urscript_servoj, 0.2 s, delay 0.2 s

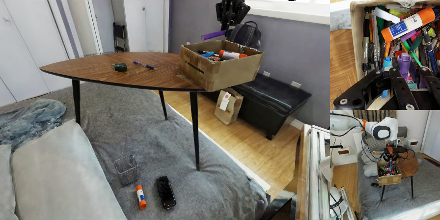R joints -17 -10 4 -120 2 111 -75, 496 -105 159, 0 0 -100, -88 47 0, 16. Camera 304 542 279, 46 -65 -60, -81 -59 2
servoj([-0.2988, -0.1736, 0.0733, -2.0990, 0.0433, 1.9371, -1.3023])
rq_move(205)

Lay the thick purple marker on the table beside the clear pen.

servoj([-0.2949, -0.1816, 0.0728, -2.1025, 0.0423, 1.9363, -1.3021])
rq_move(254)
